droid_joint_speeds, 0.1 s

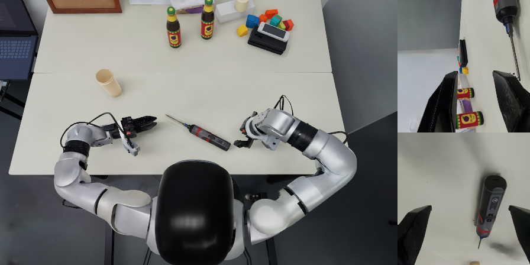R joints -94 -71 83 -18 -100 -63 -20, 258 -124 87, 10 23 -97, -90 44 2, 77. L joints -38 74 -47 29 56 -64 45, 275 164 103, 37 -91 -20, -10 18 -98, 32. Camera 38 8 808, 29 1 -96, 6 -100 1

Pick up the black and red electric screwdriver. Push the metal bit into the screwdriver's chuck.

done
